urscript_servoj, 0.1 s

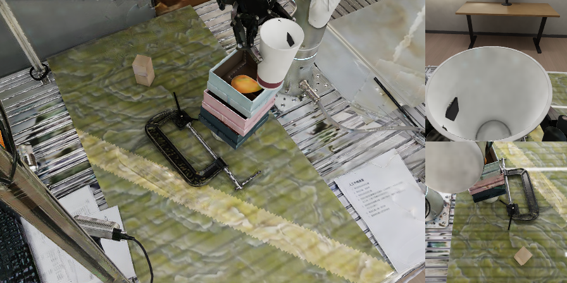R joints 9 35 -21 131 51 -5 -102, 258 186 430, -6 90 -43, 100 7 0, 82. Camera 650 595 1007, -25 -43 -87, -87 48 1
servoj([0.1630, 0.6135, -0.3630, 2.2937, 0.8916, -0.0939, -1.7816])
rq_move(25)

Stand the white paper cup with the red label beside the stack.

servoj([0.1092, 0.5856, -0.4625, 2.2652, 0.8519, -0.0912, -1.8009])
